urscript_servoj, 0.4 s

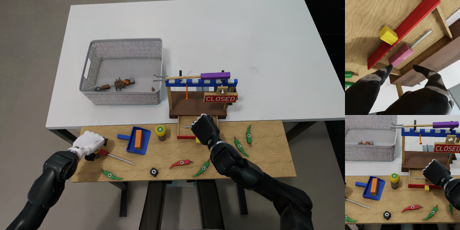R joints -38 -26 45 -16 -83 9 48, 482 -106 70, 48 -14 -87, 69 66 28, 32, tips 2 88 168, 2 139 186, -10 96 122, -27 101 119, -48 106 117. L joints -25 50 -22 -11 40 4 -48, 430 292 35, -1 0 -100, 91 -42 -1, 43, tips -5 96 166, -3 155 173, 7 109 114, 24 112 115, 42 111 114. Camera 146 -12 862, 45 2 -89, -4 -100 -4
servoj([-0.6548, -0.4519, 0.7908, -0.2825, -1.4491, 0.1493, 0.8424]) # right
rq_move(166) # right
set_thumb([0.002, 0.088, 0.168]) # right
set_index([0.002, 0.139, 0.186]) # right
set_middle([-0.010, 0.096, 0.122]) # right
set_ring([-0.027, 0.101, 0.119]) # right
set_little([-0.048, 0.106, 0.117]) # right
servoj([-0.4340, 0.8792, -0.3757, -0.1920, 0.6944, 0.0774, -0.8386]) # left
rq_move(140) # left
set_thumb([-0.005, 0.096, 0.166]) # left
set_index([-0.003, 0.155, 0.173]) # left
set_middle([0.007, 0.109, 0.114]) # left
set_ring([0.024, 0.112, 0.115]) # left
set_little([0.042, 0.111, 0.114]) # left

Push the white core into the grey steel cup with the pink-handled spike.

servoj([-0.6318, -0.3139, 0.5917, -0.2266, -1.4239, 0.2023, 0.9998]) # right
rq_move(151) # right
set_thumb([0.002, 0.089, 0.167]) # right
rq_move(147) # left
